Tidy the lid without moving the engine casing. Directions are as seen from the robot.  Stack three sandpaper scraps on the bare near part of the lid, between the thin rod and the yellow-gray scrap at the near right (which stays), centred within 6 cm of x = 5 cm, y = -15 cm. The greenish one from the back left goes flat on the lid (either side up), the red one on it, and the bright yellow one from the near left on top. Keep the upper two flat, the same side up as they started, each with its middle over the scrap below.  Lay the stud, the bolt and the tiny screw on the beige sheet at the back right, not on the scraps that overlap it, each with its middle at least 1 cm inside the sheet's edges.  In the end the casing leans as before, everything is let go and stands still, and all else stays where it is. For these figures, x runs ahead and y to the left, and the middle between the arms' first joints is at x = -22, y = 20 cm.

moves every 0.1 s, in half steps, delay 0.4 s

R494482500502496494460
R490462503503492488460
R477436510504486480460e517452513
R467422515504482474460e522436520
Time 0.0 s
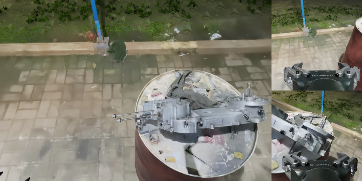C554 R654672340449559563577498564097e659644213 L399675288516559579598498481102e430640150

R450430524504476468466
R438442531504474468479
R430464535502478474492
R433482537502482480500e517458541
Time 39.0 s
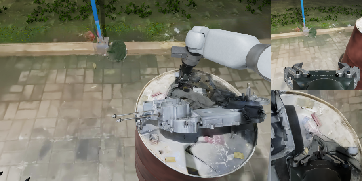C554 R558691395494600503509498600007e592576319 L399675288516559579598498481102e430640150

R530494528502496502494
R543494535502490500494
R564494545504492500494
R544496531
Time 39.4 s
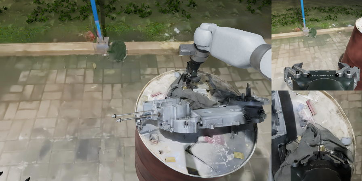C554 R569691400496600504504496600007e596579320 L399675288516559579598498481102e430640150

R542496529502496498494
R551496534502492498494
R563496543504492498494
R542496529
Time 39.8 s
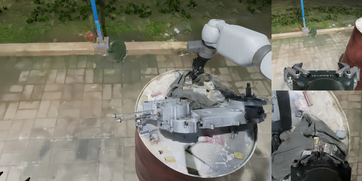C554 R578691406496600505498495600007e598584322 L399675288516559579598498481102e430640150

R540506529504496498494
R549516534504490498494
R559522538504490498494
R542512525
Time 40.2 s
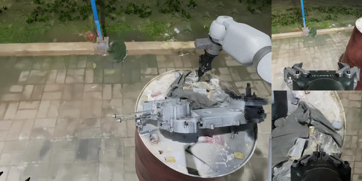C554 R587691412497600506492494600007e599589324 L399675288516559579598498481102e430640150

R527518518504498498494
R519526517504494500494
R519530513504494500494
R519524511
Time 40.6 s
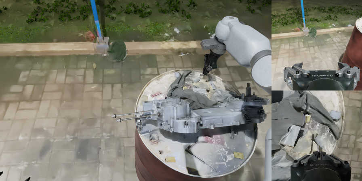C554 R596695417497600507486493599007e600596326 L399675288516559579598498481102e430640150

R515516509502498498494
R513512507
R509510507
R502508506
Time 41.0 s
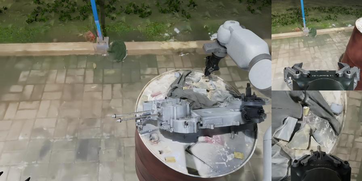C554 R599701420497600509482490598007e601600327 L399675288516559579598498481102e430640150

R500510504
R500508504
R500510504502498500494
R500504504
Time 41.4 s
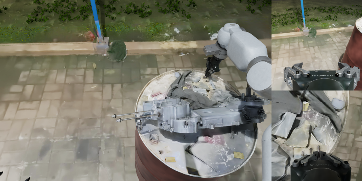C554 R601704420498600509482490598007e601603328 L399675288516559579598498481102e430640150

R500500502500500500514
R502498502500500500512
R500496504500500500509
R498496502
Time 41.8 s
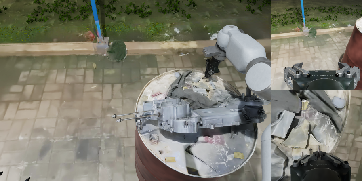C554 R601706421498599510481490598008e601604328 L399675288516559579598498481102e430640150

R498496502
R496496502
R496496502
R498496504
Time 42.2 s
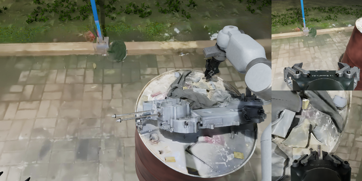C554 R602706421499600510481490598017e601604328 L399675288516559579598498481102e430640150

R498496504
R496496502
R496496502
R496496502
R498496502
R498496502
R496496502
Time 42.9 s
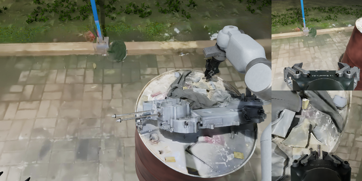C554 R601706421499600510481490598017e600604328 L399675288516559579598498481102e430640150

R496496502
R498496502
R498496504
R498496504
R498496502
R496496502
R496496502
R498496502
R498496504
R498496502
R496496502
R496496502
R498496502
R498496502
R498496502
R498496504
R498496504
R498496502
R496498502
hold
R498476502502498502500
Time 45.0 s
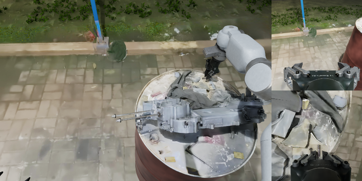C554 R602706421499600510481490598017e601604328 L399675288516559579598498481102e430640150

R496454500500494502500
R480428496500480498520
R463416491500468496520
R440440480500470496514
R436472475500476498500
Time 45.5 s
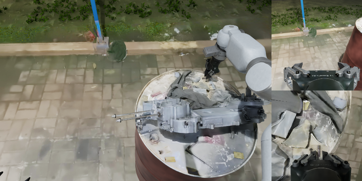C554 R601701420498600509477491597020e600600327 L399675288516559579598498481102e430640150

R431490465496476498500
R456492479498484498500
R455494483500486498500
R444498476498482498500
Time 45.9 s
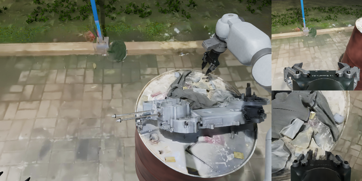C554 R591691417498600509460491591037e599592325 L399675288516559579598498481102e430640150

R427498469498478498500
R448498480500484498500e498488494
R450496480498484500500e500492496
R438498477498484502500
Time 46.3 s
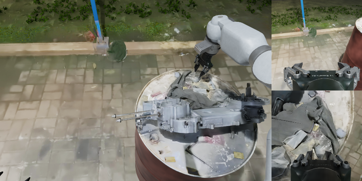C554 R581690412499600507449493586037e596586324 L399675288516559579598498481102e430640150

R430498471500480498500
R444496480500484498500
R448496480498484500500e498500500
R442496476498482500500e500502500
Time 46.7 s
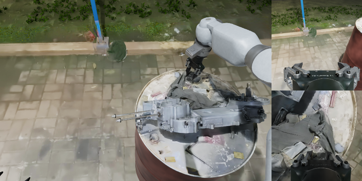C554 R570691407499600506439495579037e593584323 L399675288516559579598498481102e430640150

R425498470498480500500
R448500480500486498500
R446496480500484500500
R440496476498482500500e494506502
